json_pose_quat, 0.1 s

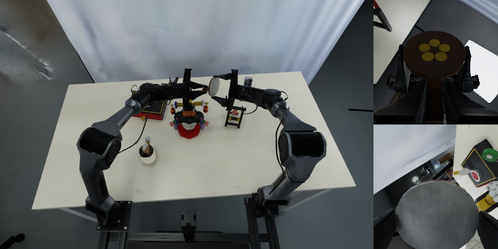R 419 -140 274, 57 78 -28, -54 9 -83, 82. L 391 -82 298, 26 -93 -27, 54 -9 84, 16. Camera -161 4 934, 53 -2 -85, -5 -100 -1
{"right": {"position": [0.419, -0.140, 0.274], "rotation": [0.598, -0.673, 0.434, -0.034], "gripper": 0.082}, "left": {"position": [0.391, -0.082, 0.298], "rotation": [0.600, 0.735, 0.308, -0.073], "gripper": 0.016}}

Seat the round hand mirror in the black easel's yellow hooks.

{"right": {"gripper": 0.069}, "left": {"rotation": [0.600, 0.735, 0.308, -0.074], "gripper": 0.029}}
